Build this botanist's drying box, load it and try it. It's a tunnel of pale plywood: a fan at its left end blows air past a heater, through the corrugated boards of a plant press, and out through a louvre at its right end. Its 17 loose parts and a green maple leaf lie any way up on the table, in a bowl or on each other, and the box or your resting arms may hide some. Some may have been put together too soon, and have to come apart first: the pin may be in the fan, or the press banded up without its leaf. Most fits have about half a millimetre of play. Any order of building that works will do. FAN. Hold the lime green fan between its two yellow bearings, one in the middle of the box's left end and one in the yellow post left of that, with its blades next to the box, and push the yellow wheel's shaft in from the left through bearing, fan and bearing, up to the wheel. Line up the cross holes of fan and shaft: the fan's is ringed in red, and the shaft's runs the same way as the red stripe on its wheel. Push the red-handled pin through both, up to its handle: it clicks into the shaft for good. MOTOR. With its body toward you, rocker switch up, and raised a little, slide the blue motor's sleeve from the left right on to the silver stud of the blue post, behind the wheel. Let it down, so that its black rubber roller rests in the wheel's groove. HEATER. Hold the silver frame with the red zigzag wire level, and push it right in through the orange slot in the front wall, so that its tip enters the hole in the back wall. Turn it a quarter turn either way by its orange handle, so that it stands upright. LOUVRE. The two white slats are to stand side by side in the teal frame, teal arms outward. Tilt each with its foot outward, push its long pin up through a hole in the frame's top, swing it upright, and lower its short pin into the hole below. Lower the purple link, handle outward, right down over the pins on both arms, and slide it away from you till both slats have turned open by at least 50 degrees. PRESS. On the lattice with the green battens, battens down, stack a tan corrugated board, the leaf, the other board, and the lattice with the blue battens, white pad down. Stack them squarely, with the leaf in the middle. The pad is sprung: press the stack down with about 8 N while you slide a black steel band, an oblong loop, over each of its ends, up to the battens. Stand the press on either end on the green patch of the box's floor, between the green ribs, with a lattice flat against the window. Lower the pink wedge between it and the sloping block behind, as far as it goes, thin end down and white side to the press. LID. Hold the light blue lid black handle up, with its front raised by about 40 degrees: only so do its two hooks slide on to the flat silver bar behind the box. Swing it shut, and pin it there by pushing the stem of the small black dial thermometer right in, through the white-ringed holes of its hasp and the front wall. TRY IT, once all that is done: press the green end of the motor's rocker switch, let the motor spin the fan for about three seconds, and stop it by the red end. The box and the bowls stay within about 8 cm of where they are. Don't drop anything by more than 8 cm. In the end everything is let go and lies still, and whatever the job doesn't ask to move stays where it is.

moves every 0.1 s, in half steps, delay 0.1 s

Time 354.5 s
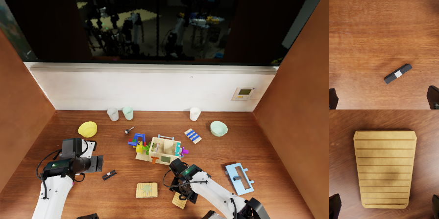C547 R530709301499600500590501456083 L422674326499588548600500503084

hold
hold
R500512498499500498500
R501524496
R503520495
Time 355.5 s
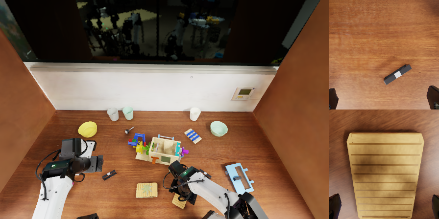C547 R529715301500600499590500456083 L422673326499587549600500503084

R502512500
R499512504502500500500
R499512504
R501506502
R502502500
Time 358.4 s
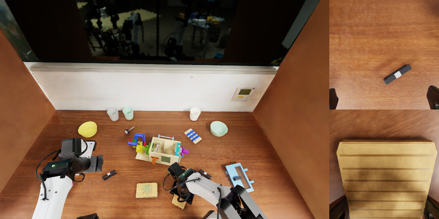C547 R529719301501600499590499456065 L422673326499587549600500503084

R463426530516482510500
R463450517507470504500
R462470511502460499500
R458478512502452499500
R455478513504448499500
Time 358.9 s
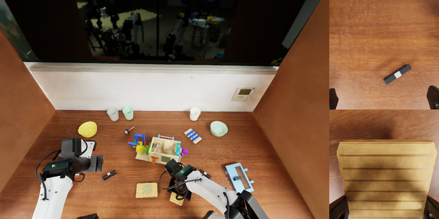C547 R524712303499600501596501472065 L422673326499587549600500503084

R451474514506446500500
R450474516508446500500
R450476516506446501500
R453476515506444501500
R451474514508444502500
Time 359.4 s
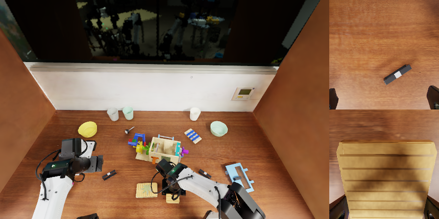C547 R516710304499600502600501502065 L422673326499587549600500503084

R449474512508442502500
R449474514506444501500
R449474514506444501500
R449474512506442501500
R449474512506442501500
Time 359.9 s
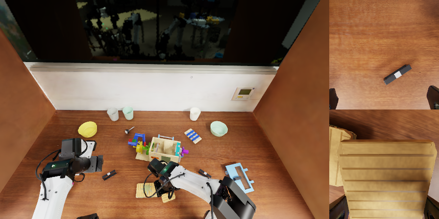C547 R508708305498600503593501536066 L422673326499587549600500503084

R449474512506442501500
R449476512506442501500
R450474510506442501500
R450474510506442501500
R448474509506442501500
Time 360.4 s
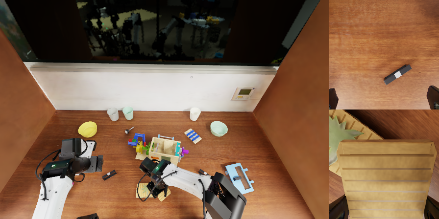C547 R500707306497600504575499566066 L422673326499587549600500503084

R446474509506442501500
R447476507505442503500
R449476507505442503500
R449474506505442503500
R447474505503440503500
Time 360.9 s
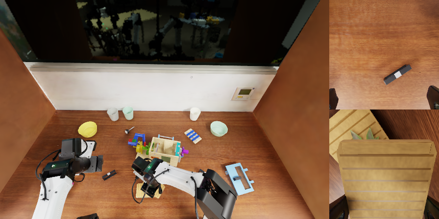C547 R492705308496600505549498587066 L422673326499587549600500503084

R445474505503440503500
R445476505503440503500
R448476503503442503500
R451474506503444503500
R459476508503454503500
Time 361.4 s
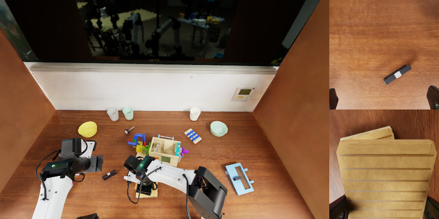C547 R484703309495600505516496599066 L422673326499587549600500503084

R463478507503460505500
R482496497498472500500
R497508489495482497500
R504514485495490495500
R508514484495494495500
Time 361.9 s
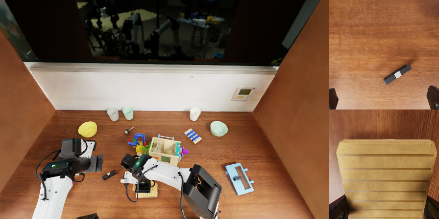C547 R481704310496600505498495600065 L422673326499587549600500503084

R513518483493496494500
R511518482493496494500
R508516484493496494500
R506514485495496497500
R505516487495498497500
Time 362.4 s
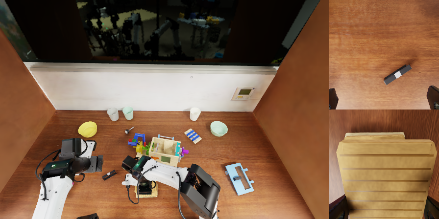C547 R483707309500600503497497600065 L422673326499587549600500503084

R505516487495498497500
R503512488
R501506490
R498502491
R498500491
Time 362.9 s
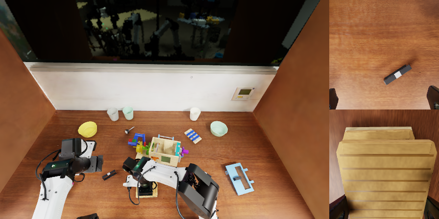C547 R485709308502600501496499600065 L422673326499587549600500503084

R498500491
R498500491
R498500493
R498500493
R497500495
R499500496
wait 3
R500506498
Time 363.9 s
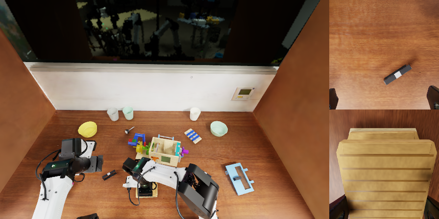C547 R484709307501600500496500600065 L422673326499587549600500503084

R503512497499500498500
R502516499
R500520500
R500516500
R500514500
